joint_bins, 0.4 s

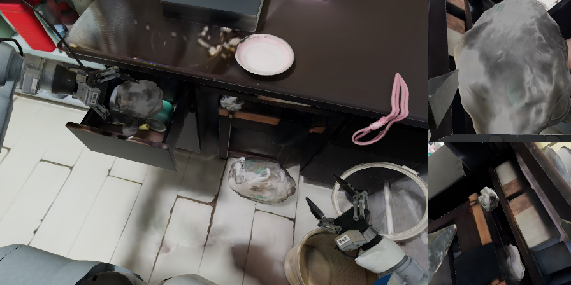R joints -87 36 48 135 4 17 -30, 383 -91 622, 56 82 -5, 41 -23 88, 101. L joints 152 -9 -140 -84 -48 -31 87, 407 436 681, 43 -70 -57, -73 10 -68, 92. Camera 111 81 1195, 44 18 -88, 39 -92 0

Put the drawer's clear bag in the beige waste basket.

213 97 72 127 128 126 121 255 126 120 124 81 124 181 102 128
